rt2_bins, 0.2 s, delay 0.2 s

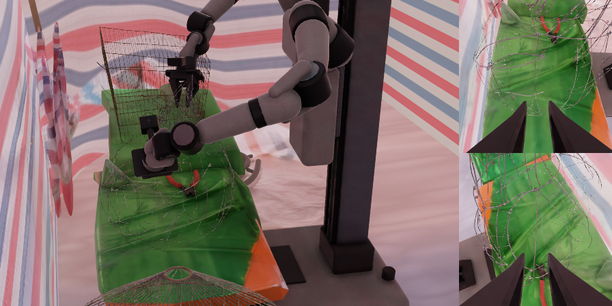R 385 -93 321, 20 65 -74, 92 -38 -9, 26. L 488 225 280, -7 -75 -65, -100 1 10, 25. Base. Camera 585 1765 1066, -16 -89 -44, -98 18 0

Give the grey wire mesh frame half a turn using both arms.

0 126 128 128 127 128 125 180 130 126 129 127 128 126 180 128 128 128
